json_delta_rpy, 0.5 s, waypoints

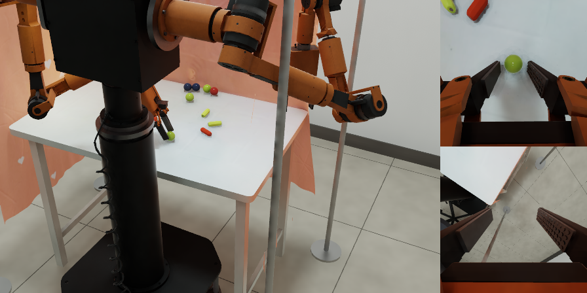R 282 -413 270, -1 0 -100, 65 -76 -1, 72. L 312 69 31, 11 -39 -91, -97 -26 0, 47. Camera -1054 -867 1056, 74 39 -55, 47 -88 0

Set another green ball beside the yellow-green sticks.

{"right": {"position": {"x": -0.1, "y": 0.0, "z": -0.1}, "rotation": {"roll": 0.0, "pitch": 0.1, "yaw": 0.0}}, "left": {"position": {"x": -3.0, "y": 9.6, "z": 53.3}, "rotation": {"roll": -0.1, "pitch": 0.0, "yaw": 0.1}, "grip": 0.66}}
